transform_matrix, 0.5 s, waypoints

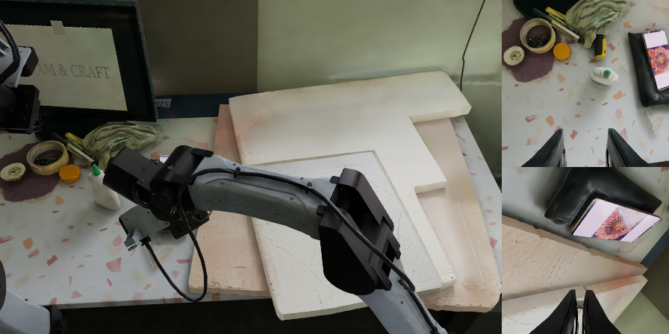R 263 123 137, 59 7 -81, 65 55 52, 7. L 279 357 312, 50 1 -86, 0 -100 -1, 29. Camera -266 -30 844, 66 4 -75, 5 -100 0
right matrix: -0.481 0.651 0.587 0.263 0.831 0.553 0.068 0.123 -0.280 0.521 -0.806 0.137; gripper: 0.007
left matrix: 0.865 -0.002 0.503 0.279 -0.007 -1.000 0.009 0.357 0.503 -0.011 -0.864 0.312; gripper: 0.029

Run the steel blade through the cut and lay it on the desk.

right matrix: -0.773 0.225 0.593 0.217 0.290 0.957 0.015 0.139 -0.564 0.183 -0.805 0.108; gripper: 0.000
left matrix: 0.864 -0.003 0.504 0.279 -0.008 -1.000 0.009 0.357 0.504 -0.011 -0.864 0.312; gripper: 0.030
